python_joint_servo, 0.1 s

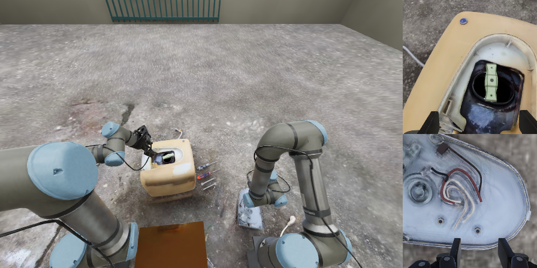R joints -79 -145 -140 14 89 -86, 366 -454 62, 0 0 -100, 99 12 0, 46. L joints -78 -99 -129 -30 61 68, 516 226 384, 27 -47 -84, -86 -51 1, 87. Camera -57 -34 1191, 66 -2 -75, 0 -100 3
right.servo_j([-1.374, -2.535, -2.437, 0.245, 1.547, -1.502])
right.gripper.move(0.046)
left.servo_j([-1.359, -1.730, -2.259, -0.525, 1.064, 1.186])
left.gripper.move(0.087)

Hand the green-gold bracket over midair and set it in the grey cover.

left.servo_j([-1.407, -1.797, -2.289, -0.437, 1.048, 1.229])
left.gripper.move(0.088)
